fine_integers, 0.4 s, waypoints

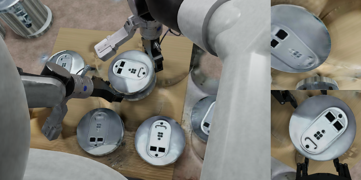R 482 -30 57, -4 10 -99, 84 54 2, 59. L 382 72 48, 37 -25 -90, 59 81 1, 52. Camera 31 -196 869, 39 22 -89, 15 -97 -18
48204,-2952,5657,-14638,-26810,-1064,5857,38213,7249,4828,8377,25621,-1783,5187

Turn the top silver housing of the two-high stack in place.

48105,-1437,5130,-11504,-28361,-633,5390,38010,5398,5296,5452,25751,-1315,4804
